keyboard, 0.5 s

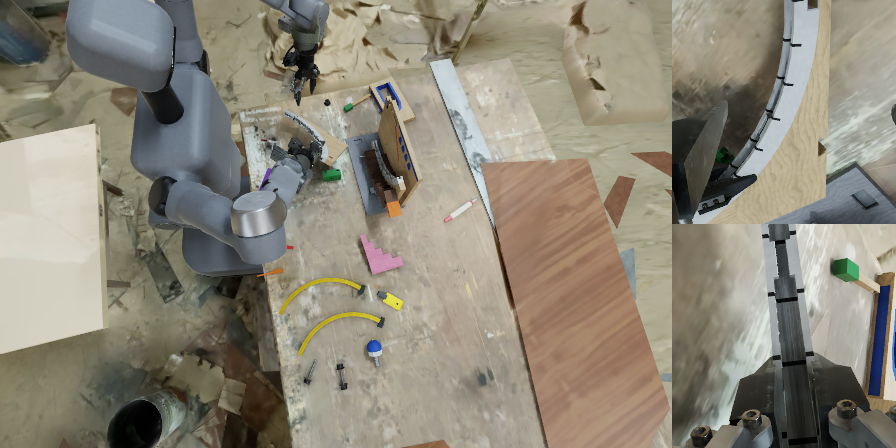R -44 990 578, 33 62 72, 40 -78 48, 18. L -104 901 709, -11 97 -23, 52 25 81, 81. Camera 1088, 1 96 26, 100 -1 0

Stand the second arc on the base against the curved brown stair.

R> d29 r10 s40 k9 e7 j7 x18 L> x1
